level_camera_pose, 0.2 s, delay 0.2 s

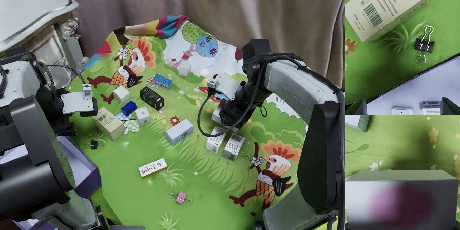R 164 580 434, -20 95 25, 55 -10 83, 64. L -272 573 400, 12 96 24, 28 20 -94, 60. Camera 698, 0 80 60, 100 0 0
R541645359480595525555490583064 L432643350512596524528520406060

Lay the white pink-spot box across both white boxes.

R540651349476595521548493588061 L436648349513598517513515402055
